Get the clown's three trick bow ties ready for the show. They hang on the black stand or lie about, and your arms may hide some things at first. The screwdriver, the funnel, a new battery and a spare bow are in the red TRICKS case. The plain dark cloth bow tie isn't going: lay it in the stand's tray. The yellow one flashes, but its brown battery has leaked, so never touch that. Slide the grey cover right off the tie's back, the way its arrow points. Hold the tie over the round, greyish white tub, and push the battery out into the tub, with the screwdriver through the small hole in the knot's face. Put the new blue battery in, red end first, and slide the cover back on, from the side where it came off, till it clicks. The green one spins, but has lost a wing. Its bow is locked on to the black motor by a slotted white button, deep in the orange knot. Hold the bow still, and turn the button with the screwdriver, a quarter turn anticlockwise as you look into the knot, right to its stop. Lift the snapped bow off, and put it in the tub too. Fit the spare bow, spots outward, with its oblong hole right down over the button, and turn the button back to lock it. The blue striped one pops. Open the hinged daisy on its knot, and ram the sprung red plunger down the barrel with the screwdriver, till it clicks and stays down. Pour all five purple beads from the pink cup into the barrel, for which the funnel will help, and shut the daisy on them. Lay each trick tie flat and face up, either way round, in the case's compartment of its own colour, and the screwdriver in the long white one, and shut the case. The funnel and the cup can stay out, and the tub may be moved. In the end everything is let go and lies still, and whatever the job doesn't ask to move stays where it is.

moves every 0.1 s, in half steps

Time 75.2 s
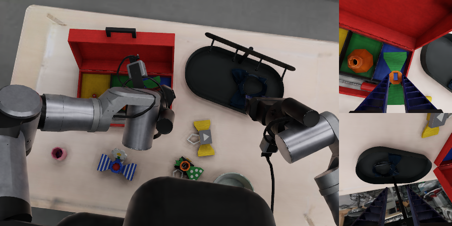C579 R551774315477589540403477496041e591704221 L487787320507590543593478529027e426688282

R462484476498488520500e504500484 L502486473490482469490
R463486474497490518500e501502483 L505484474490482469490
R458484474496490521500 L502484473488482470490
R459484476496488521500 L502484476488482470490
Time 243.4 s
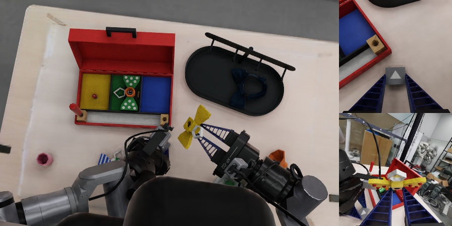C579 R512751291417499556552463577022e581709197 L492803287536581547580500439040e414714235

L502506496
L501502497
L503500498
L503500498
L503500498
L503500498
L503500498
L502500496
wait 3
L502500499500500500520
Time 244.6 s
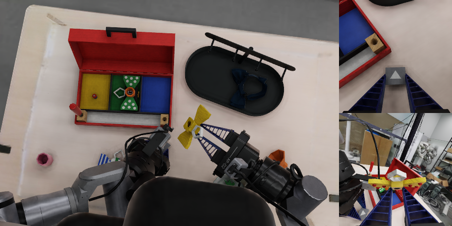C579 R512751291417499556552463577022e581709197 L492804286536581547579500439040e414714235

L502500499500500500520
L502500499500500500517
hold
hold
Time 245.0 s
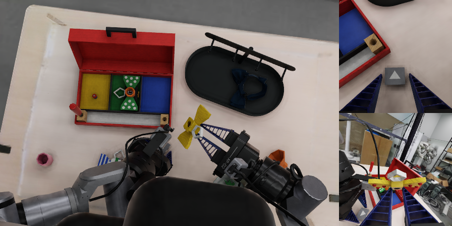C579 R512751291417499556552463577022e581709197 L492804286536581547579500439058e413713235

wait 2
L487464494499500498500
L474428485499500494500
L455428495497502480500
L440444506497504469500
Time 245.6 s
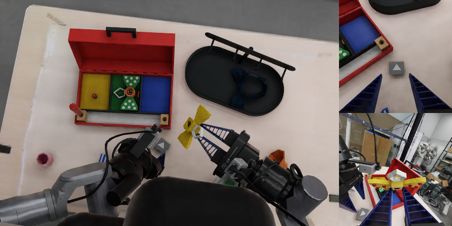C579 R512751291417499556552463577022e581709197 L486792284544578545578491438058e402707233

L424460518503500475479
L432466516505496478479
L451476511506496482487
L444482516511492487500
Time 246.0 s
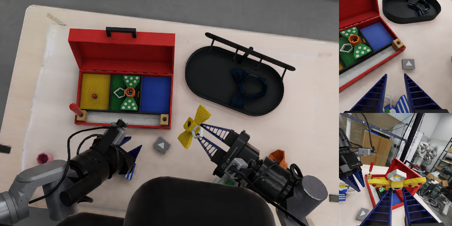C579 R512751291417499556552463577022e581709197 L474786287555568549577482439037e390697228

L437482520515488486500
L438488517513488490500
L438490517514488492500
L431488521518486491500
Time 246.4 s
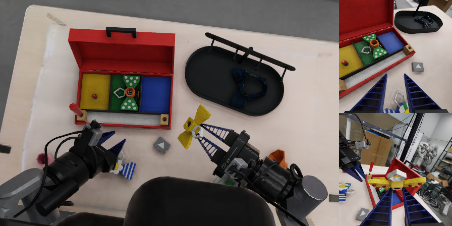C579 R512751291417499556552463577022e581709197 L462783291556557560580481443037e390696214

L433494517516486495500
L433494517518484498500
L430492519522482501500
L447498509513486502500
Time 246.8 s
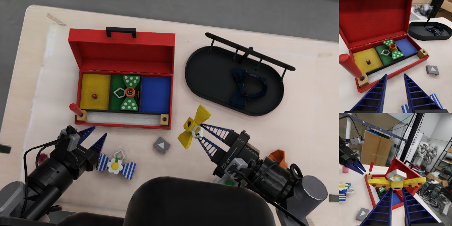C579 R512751291417499556552463577022e581709197 L450782294550548572585487450037e398699200

L448498511513488502500
L447494516517488501500
L443500511515486502500
L466500506510492501500
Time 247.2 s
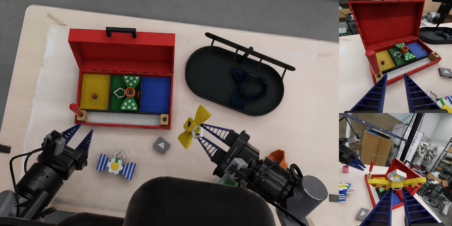C579 R512751291417499556552463577022e581709197 L441781296544540580589492455037e405701195

L473500505508492502500
L472496508508492502500
L472496508507492500500e507504500
L474496507507494500500
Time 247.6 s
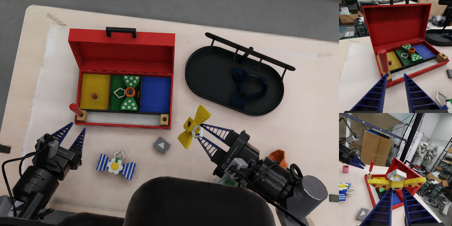C579 R512751291417499556552463577022e581709197 L436781297539536584591495459037e408703194

L482498504505496501500
L484498508505496501500
L488496507504496500500
L488496507504496500500
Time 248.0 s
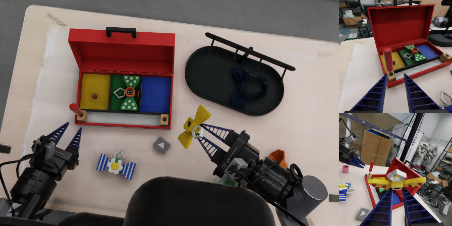C579 R512751291417499556552463577022e581709197 L433781297537534586592497461037e409704194

L487496506
L485496507505498501500
L490496506
L496498505
